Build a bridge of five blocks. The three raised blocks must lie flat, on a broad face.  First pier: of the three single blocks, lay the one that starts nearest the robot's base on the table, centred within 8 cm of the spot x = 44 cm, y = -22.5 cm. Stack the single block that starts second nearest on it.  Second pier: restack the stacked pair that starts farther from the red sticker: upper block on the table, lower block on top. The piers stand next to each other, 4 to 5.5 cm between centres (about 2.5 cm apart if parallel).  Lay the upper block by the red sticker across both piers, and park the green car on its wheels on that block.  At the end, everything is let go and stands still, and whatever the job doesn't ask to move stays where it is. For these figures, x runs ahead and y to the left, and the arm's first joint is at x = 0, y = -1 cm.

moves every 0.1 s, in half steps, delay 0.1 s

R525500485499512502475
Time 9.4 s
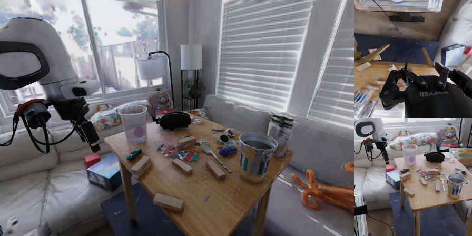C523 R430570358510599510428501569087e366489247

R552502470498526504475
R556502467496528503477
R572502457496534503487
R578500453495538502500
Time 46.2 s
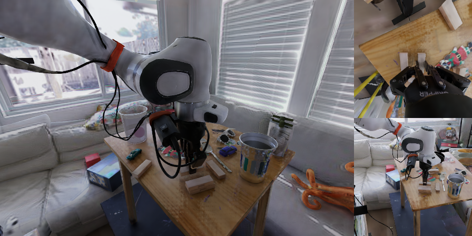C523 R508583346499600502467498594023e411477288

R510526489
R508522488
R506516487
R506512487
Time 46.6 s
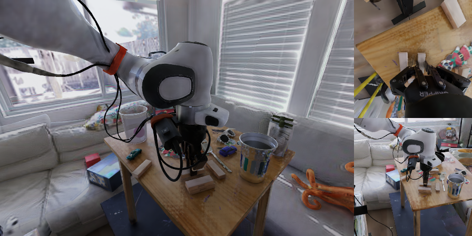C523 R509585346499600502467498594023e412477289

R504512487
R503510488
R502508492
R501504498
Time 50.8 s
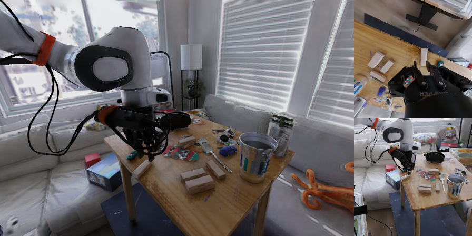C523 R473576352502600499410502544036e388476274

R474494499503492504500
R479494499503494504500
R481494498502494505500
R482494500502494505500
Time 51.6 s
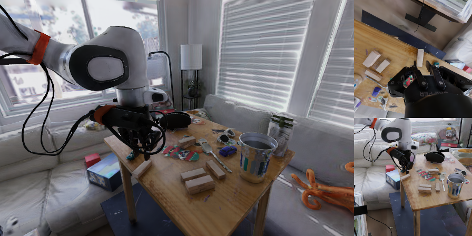C523 R470575353500600500409500541036e387476273

R501500494
R503502495
R504502497
hold
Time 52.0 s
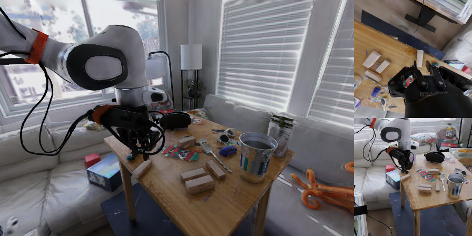C523 R470575352500600500409500541036e386476272

hold
hold
hold
R499516502500504500510
R499530502500506500510
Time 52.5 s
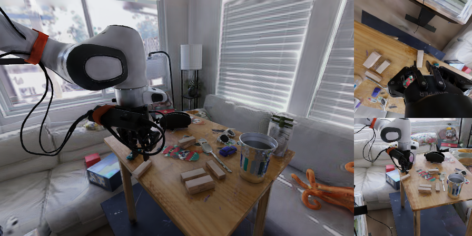C523 R470576352500600500409500541038e386476272

R499538502500508500508
R503540504501508498500
R505538507502508496500
R507534508502506496500
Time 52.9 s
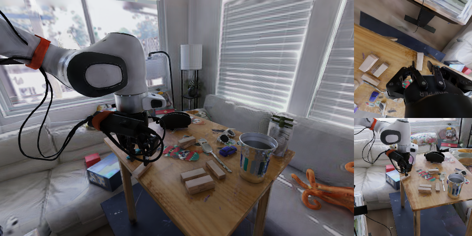C523 R469580351499600499409499541047e386476273

R506530510502506496500
R506526510501506498500
R508526511501506498500
R508524511501506498500
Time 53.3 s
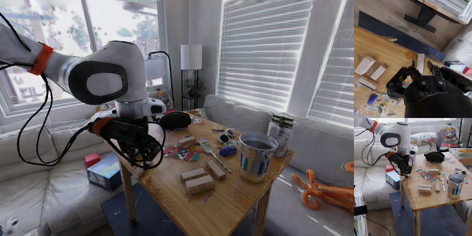C523 R469584351499600499409499541047e387476274

R508518511502506496500
R508514511502506496500
R506510510502506496500
R506506510502506496500
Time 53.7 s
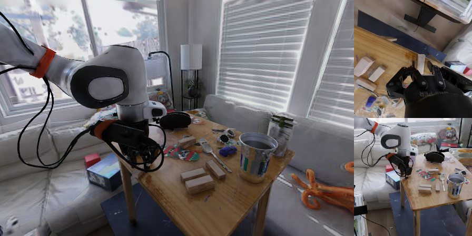C523 R469585351499600499409499541047e388476274

R506506510502506496500
R506506510502506496500
R505506507
R505506504
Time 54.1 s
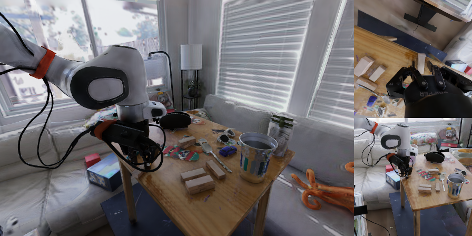C523 R469586352500600500410500544047e388476275

R504504502
hold
hold
hold
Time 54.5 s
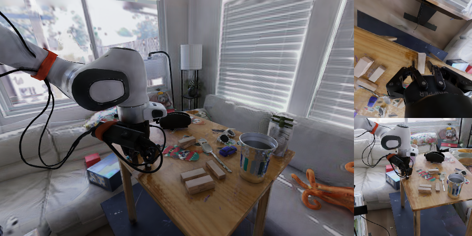C523 R470586352500600500410500544047e389476275

R500498500500500500460
R500498500500500500460
R500498500500500500460
R500498500500500500466
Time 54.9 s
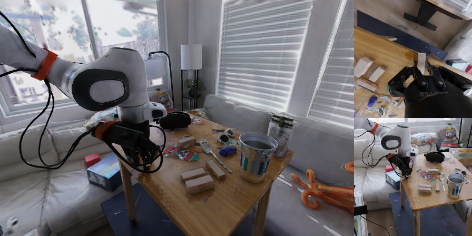C523 R470586352500600500410500544025e389476275

R500498500500500500476
R500498500500500500478
R500498500500500500478
R500498500500500500478
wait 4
R500476500
R500454500
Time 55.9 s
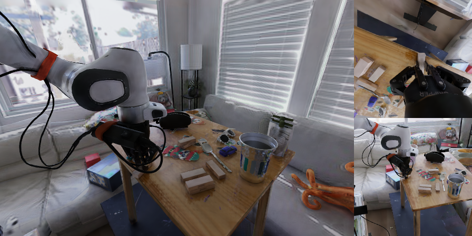C523 R470585352500600501410500544023e388476275

R518436495497514501490
R535424488497528501490
R561438480497540501490
R581456475498546504490
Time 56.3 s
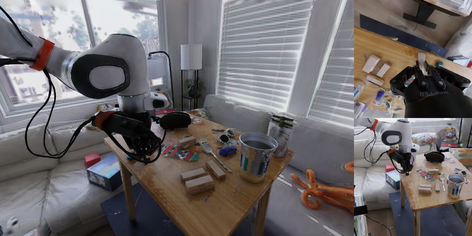C523 R474577353502600501416501554023e388476274

R566480479498534504490
R571496481497536505490
R579504483495540506490
R564504487496530505490
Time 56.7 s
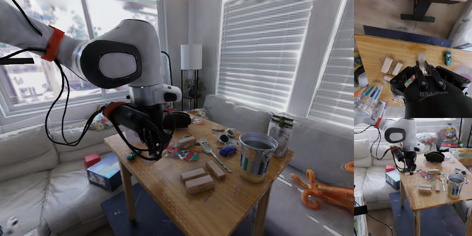C523 R485573349502600502430500571023e392475277

R573504486496534505490
R580504485496538505490
R566502487496530505490
R573508486497532505490
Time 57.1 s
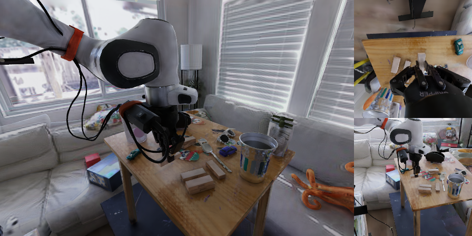C523 R494573348502600501441500581023e397475281

R573510486497534505490
R564510487497530505490
R559518488497528505490
R549524490497526505490
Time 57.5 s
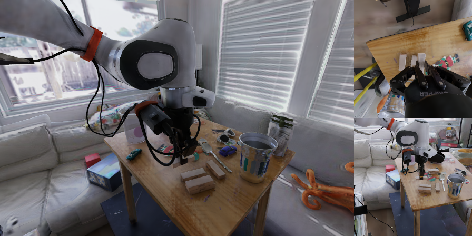C523 R503575346501600501455499589023e403475284

R544526492498524504490
R538524494496520503490
R531518495497514501490
R523518498499508502490
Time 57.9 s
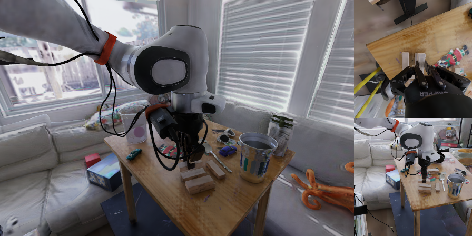C523 R507578345500600500465500594023e408476286

R516520499
R512522497
R510522498
R508524497
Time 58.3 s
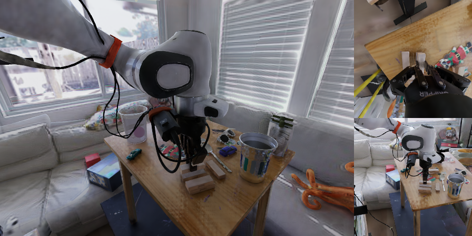C523 R509580345500600500466500594023e410476288

R506522496
R506516496
R504512495
R503510495
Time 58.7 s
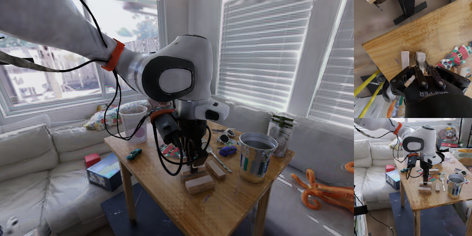C523 R509582346500600500466500594023e411477288

R503508495
R503508495
R503508495
R501506498
R498504499
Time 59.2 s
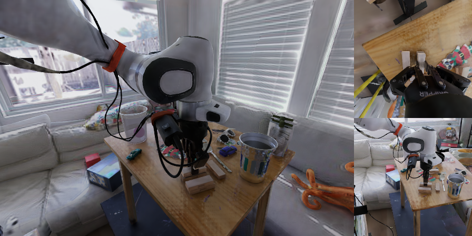C523 R510582345500600500467500594023e411477288

hold
hold
hold
hold
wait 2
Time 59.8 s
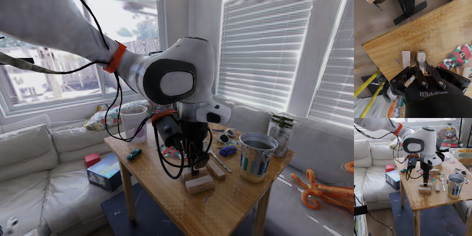C523 R510583345500600500467500594023e412477288

R497500501500500500514
R497500501500500500514
R497500501500500500514
R500498500500500500507
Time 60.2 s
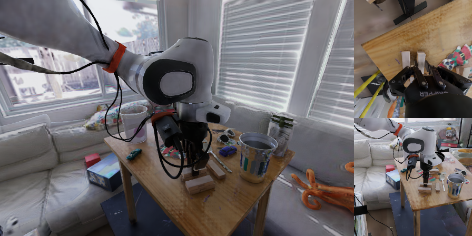C523 R509583345499600500467500594037e411477288

hold
R503496499
R503496499
R502496501
R500496500
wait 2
R500478500
R500462500
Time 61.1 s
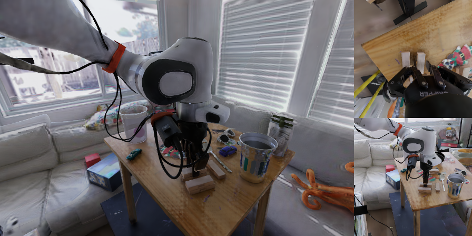C523 R510582345500600500467500594037e411477288

R500444500
R496434498
R495438524499496502500
R493444552498492504500
